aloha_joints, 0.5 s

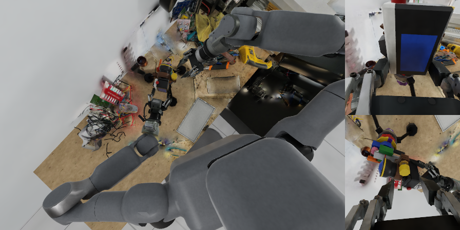R joints -106 -39 79 113 -102 33 40, 409 -46 363, 8 55 -83, -99 9 -4, 50. L joints 14 -24 67 -133 -49 -10 -39, 411 44 243, 80 -55 -23, -56 -83 1, 62. Camera 172 95 1094, 11 -5 -99, -39 -92 0
[0.245, -0.418, 1.178, -2.321, -0.849, -0.182, -0.689, 0.70, -1.846, -0.679, 1.383, 1.966, -1.779, 0.574, 0.692, 0.57]

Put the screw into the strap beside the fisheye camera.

[0.245, -0.418, 1.178, -2.321, -0.849, -0.182, -0.689, 0.25, -1.800, -0.745, 1.306, 1.951, -1.736, 0.522, 0.675, 0.56]
